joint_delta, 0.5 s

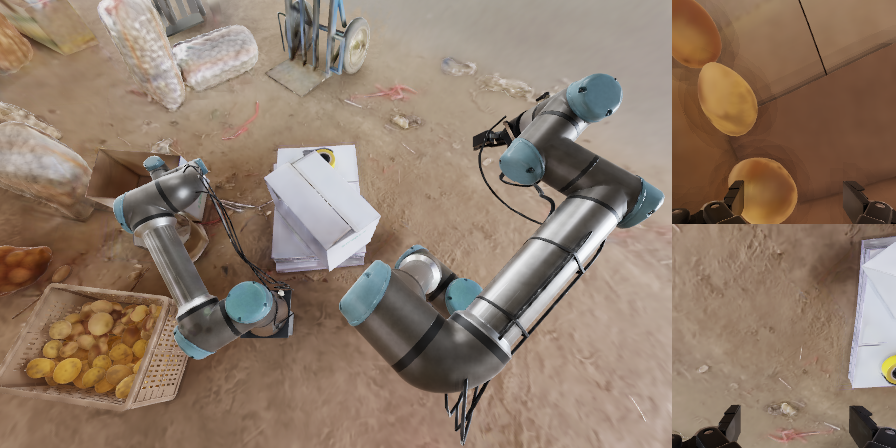R joints 44 -126 111 -95 -70 -42, 375 -374 717, 47 0 -88, 1 100 1, 87. L joints 122 -15 54 -122 -90 -212, 592 835 65, -10 -7 -99, 90 -44 -6, 82. Camera -157 46 1299, 45 1 -89, 0 -100 -2

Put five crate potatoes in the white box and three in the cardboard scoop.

R500500500500500500501 L507452480569501508501
